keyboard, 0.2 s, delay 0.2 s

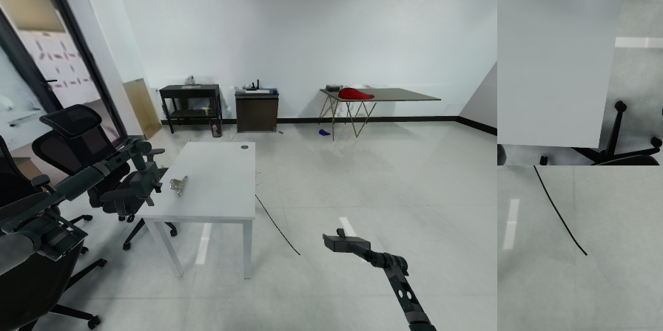R 407 770 483, -2 69 72, 100 4 -2, 80. L -458 580 580, 0 100 -1, 5 -1 -100, 80. Base. Camera 671, -1 57 82, 100 1 0

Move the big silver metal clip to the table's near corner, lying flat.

B 9 -3 0.0
